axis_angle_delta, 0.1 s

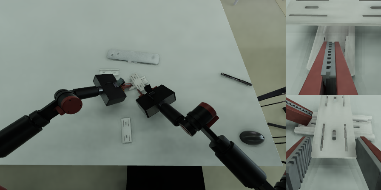R 502 159 36, 69 45 -57, 54 -84 -2, 39. L 533 233 17, 44 -67 -59, -84 -54 -1, 0. Camera 265 159 561, 37 0 -93, 0 -100 0

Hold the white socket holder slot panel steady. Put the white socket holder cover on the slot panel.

right position: 0.0 0.0 0.0; gripper: 0.0
left position: -0.1 0.1 -0.2; rotation: 0.76 0.56 -0.32 0.8
